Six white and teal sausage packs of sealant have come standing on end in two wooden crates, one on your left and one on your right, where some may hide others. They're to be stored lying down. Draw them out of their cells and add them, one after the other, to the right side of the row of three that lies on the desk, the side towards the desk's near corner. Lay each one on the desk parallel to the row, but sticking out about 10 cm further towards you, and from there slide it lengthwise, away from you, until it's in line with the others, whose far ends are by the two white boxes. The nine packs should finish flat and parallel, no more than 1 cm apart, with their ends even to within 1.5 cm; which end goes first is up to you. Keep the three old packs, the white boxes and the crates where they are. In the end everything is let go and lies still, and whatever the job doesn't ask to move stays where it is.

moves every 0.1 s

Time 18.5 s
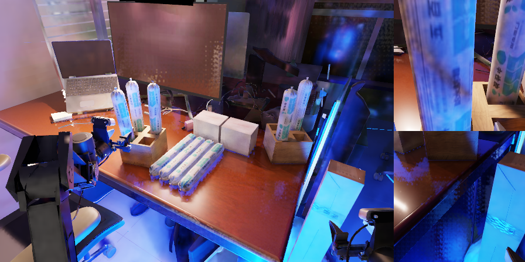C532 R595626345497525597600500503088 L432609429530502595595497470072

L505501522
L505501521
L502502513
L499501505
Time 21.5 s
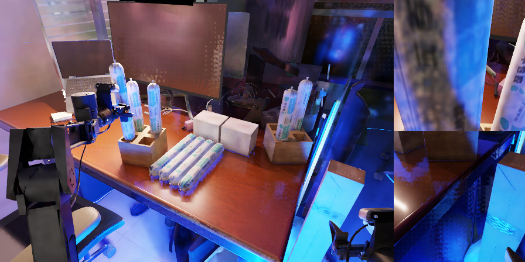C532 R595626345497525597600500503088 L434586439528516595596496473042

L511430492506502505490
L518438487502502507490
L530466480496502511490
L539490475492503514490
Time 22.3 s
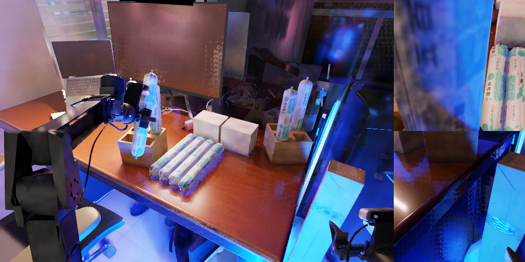C532 R595626345497525597600500503088 L456594422522558578594508467042

L540505476492502512490
L542506477491502511490
L542508477491502510490
L542508478491501509490
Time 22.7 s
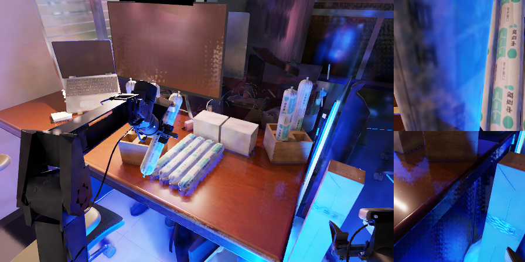C532 R595626345497525597600500503088 L471605410514577562590516460042

L542510481491500509490
L542513480491500509490
L542515479490499508490
L541515479490499508490
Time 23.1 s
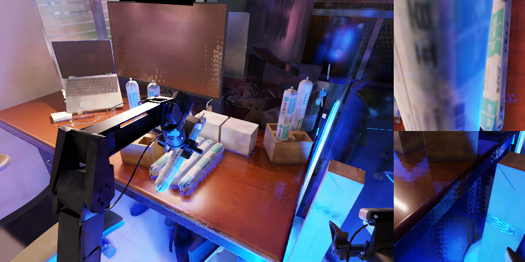C532 R595626345497525597600500503088 L488615399504589545587519454042

L539517479489498509490
L538519479489498509490
L530525483489498509490
L522530486488498509490
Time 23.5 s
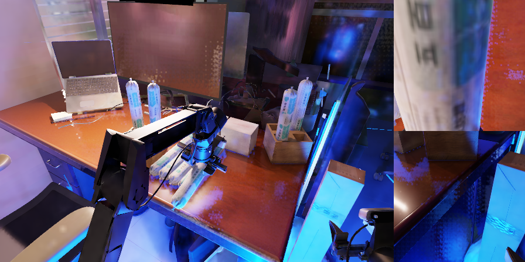C532 R595626345497525597600500503088 L502628390494596527584520449042

L508531494490498509490
L500529498492498509490
L496518502497499506490
L496509503501499503490
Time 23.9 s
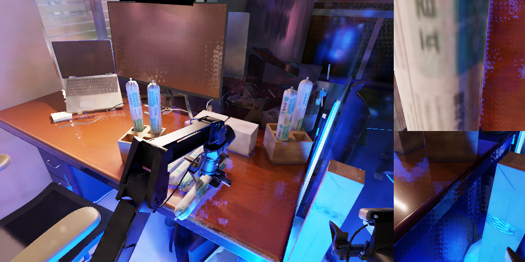C532 R595626345497525597600500503088 L504640388485598515582520447042

L498506503503499501490
L498507503503499501490
L499503503
L499502503
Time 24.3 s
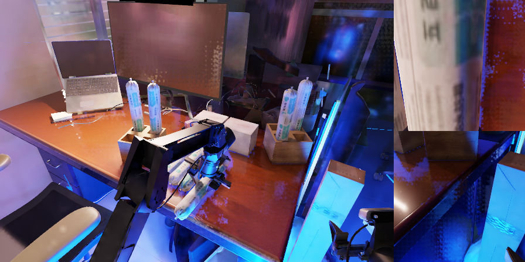C532 R595626345497525597600500503088 L503642388485597517582521447041

L499502503
L499502503
L499502503
L499502503
L499502503
L499502503
L501500506503499499490
L504499509504500498490
L507498513506500497490
L509497516507501496490
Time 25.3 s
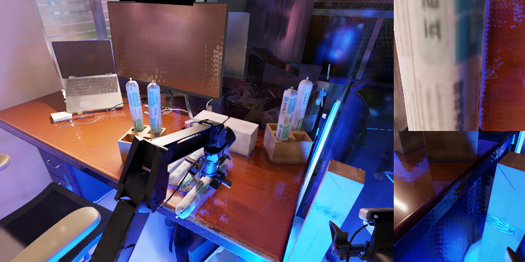C532 R595626345497525597600500503088 L504642390486597520582522448040

L511498518508502495490
L512498519509502495490
L513498521509502494490
L514498520509502494490
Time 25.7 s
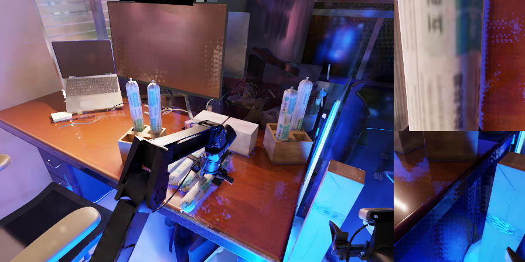C532 R595626345497525597600500503088 L507642396491596528583523449040

L514498519509503494490
L514499519509503494490
L514499519509503494490
L514499519508503493490
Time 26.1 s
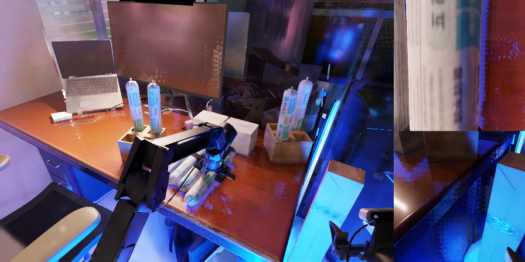C532 R595626345497525597600500503088 L511642402497593538583523449040

L514499518508503494490
L514500518508503494490
L514499517508503494490
L514500517508503494490
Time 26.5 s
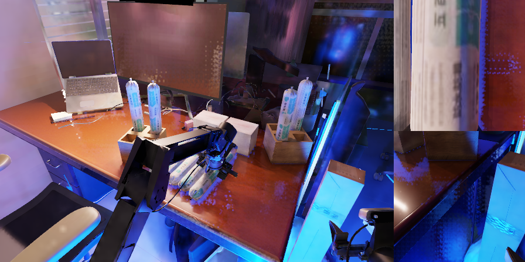C532 R595626345497525597600500503088 L515642408503589546583523449040

L510500511505503496490
L507500506503502497490
L504501501
L504501500
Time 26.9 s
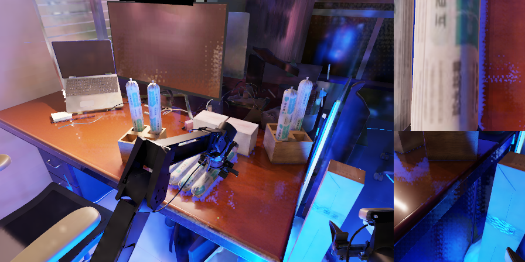C532 R595626345497525597600500503088 L516642410506587549583523449040

L503501499
L503501499
L502500499
L502501499
L502501499
L501496499502501504514
L501491499504501508512
